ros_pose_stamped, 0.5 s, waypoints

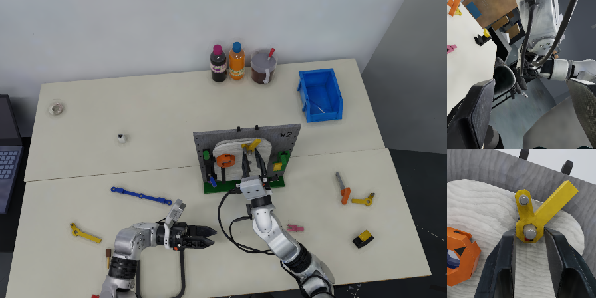R 428 -57 266, 97 12 23, 4 -95 32, 23. L 252 58 179, -14 -99 2, -54 9 84, 61. Camera 79 22 1017, 44 -2 -90, -8 -100 -2
right_pose: {position: {x: 0.4284, y: -0.0574, z: 0.2659}, orientation: {x: 0.603, y: 0.141, z: 0.781, w: 0.084}}
right_gripper: {position: 0.0226}
left_pose: {position: {x: 0.2516, y: 0.0575, z: 0.1788}, orientation: {x: 0.654, y: -0.244, z: 0.157, w: 0.698}}
left_gripper: {position: 0.0611}

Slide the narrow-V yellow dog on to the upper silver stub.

right_pose: {position: {x: 0.4278, y: -0.0590, z: 0.2674}, orientation: {x: 0.569, y: 0.297, z: 0.736, w: 0.213}}
right_gripper: {position: 0.0102}
left_pose: {position: {x: 0.2515, y: 0.0574, z: 0.1788}, orientation: {x: 0.654, y: -0.245, z: 0.156, w: 0.698}}
left_gripper: {position: 0.0621}
